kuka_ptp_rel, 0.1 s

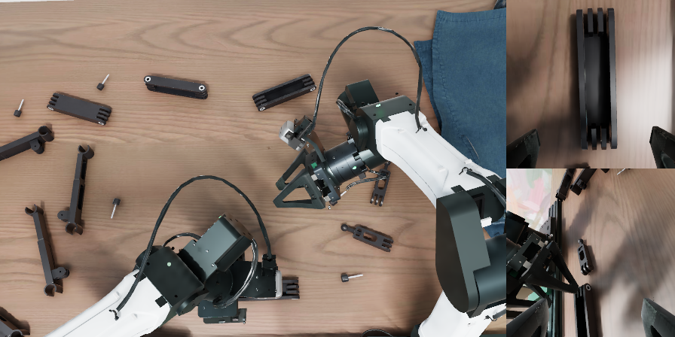R joints 17 108 70 -59 -65 -46, 262 -17 139, -29 86 -42, 70 -11 -70, 58. L joints -50 67 33 -39 13 40, 120 58 70, 2 -36 -93, -100 -1 -2, 73. Camera 30 19 907, 34 1 -94, -2 -100 -2

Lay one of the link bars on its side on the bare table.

R: GRIP(57.2)
L: PTP_REL {A1 -0.22, A2 0.91, A3 -1.11, A4 1.27, A5 0.00, A6 -0.23}
L: GRIP(72.7)
